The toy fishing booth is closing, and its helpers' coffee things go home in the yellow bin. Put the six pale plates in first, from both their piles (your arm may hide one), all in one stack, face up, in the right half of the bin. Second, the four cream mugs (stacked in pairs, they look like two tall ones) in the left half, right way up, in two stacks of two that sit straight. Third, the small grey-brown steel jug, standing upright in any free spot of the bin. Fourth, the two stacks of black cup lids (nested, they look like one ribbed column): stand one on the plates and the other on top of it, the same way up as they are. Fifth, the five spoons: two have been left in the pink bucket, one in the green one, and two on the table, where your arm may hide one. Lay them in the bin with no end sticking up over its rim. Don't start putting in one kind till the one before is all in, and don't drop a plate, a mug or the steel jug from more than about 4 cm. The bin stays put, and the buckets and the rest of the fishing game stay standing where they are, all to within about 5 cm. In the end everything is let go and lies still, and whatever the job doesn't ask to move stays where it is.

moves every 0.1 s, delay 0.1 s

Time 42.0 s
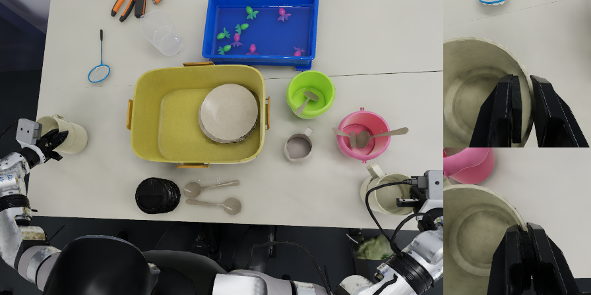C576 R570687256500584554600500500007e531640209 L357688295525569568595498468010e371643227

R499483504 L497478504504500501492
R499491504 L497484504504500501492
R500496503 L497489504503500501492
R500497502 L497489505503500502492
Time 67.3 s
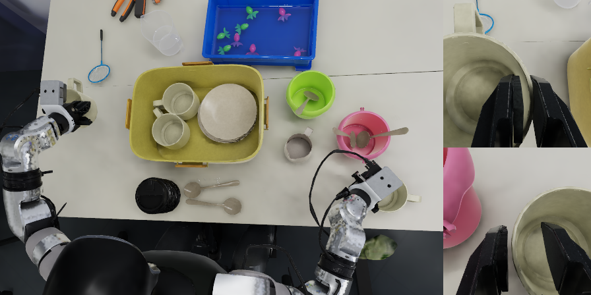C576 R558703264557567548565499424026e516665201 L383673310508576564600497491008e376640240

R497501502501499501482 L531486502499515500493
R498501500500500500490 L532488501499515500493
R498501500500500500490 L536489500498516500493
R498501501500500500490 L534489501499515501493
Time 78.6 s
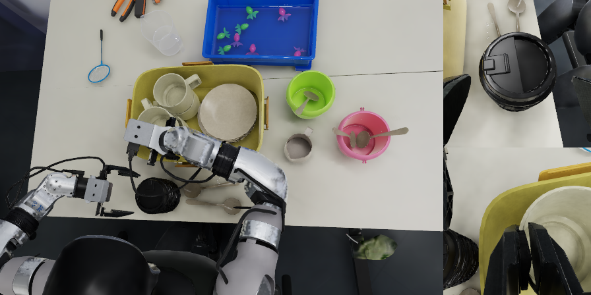C576 R420679284426566513519502598010e493647257 L412685252577562489488499401083e368630221

R497512504
R495511502502498501490
R495510502
R494508501502498501490
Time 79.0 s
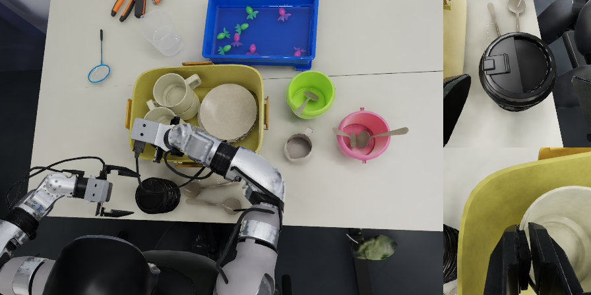C576 R421685286427567511517503598010e491648257 L412685252577562489488499401083e368630221

R494503501502498500490
R495500499
R497500498
R497500498
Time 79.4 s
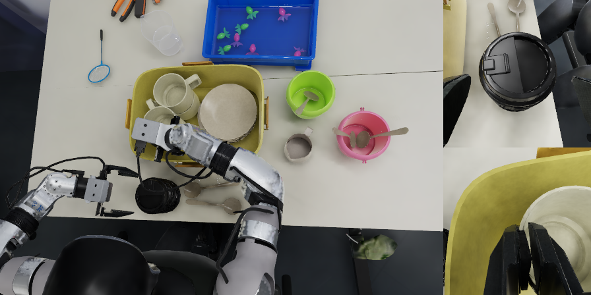C576 R420686287426566512517501599010e491649257 L412685252577562489488499401083e368630221

R497500498501499499514
R497500498501499499512
R497499498501499500508
R497498500
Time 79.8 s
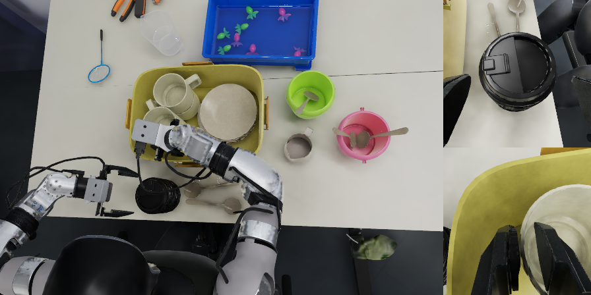C576 R420687286426567511516501599021e490649257 L412685252577562489488499401083e368630221

R498497500
R499498501
R499498501
R500498501
R500493501
R500488501
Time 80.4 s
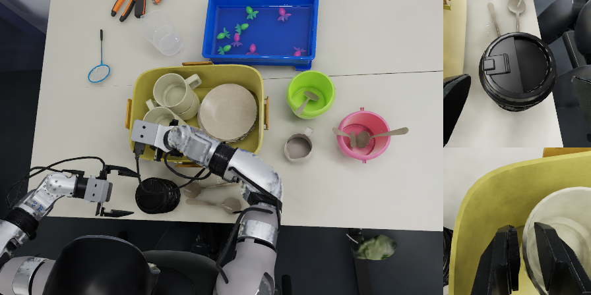C576 R420687286426567511516501599021e490649257 L412685252577562489488499401083e368630221

R500486500
R500487499
R500488499
R500493499
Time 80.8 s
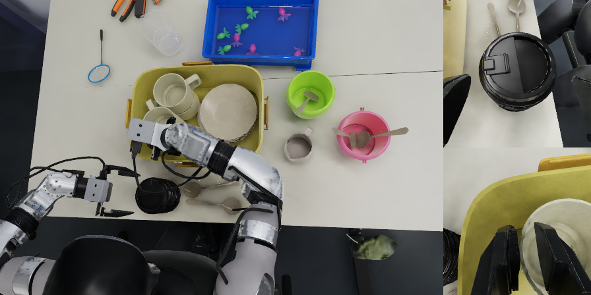C576 R420682286426567512515499599021e491647258 L412685252577562489488499401083e368630221

R500494499
R500493500
R500491500
R501490500
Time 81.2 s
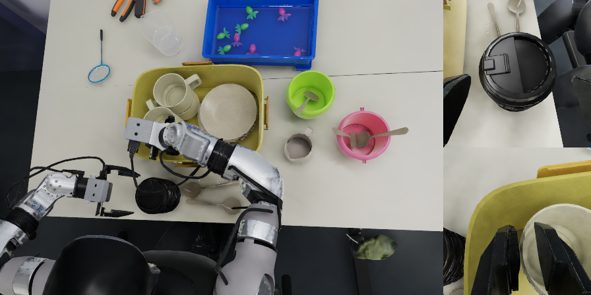C576 R419680286426567512515499599021e491646258 L412685252577562489488499401083e368630221

R501493500
R500496500
hold
hold
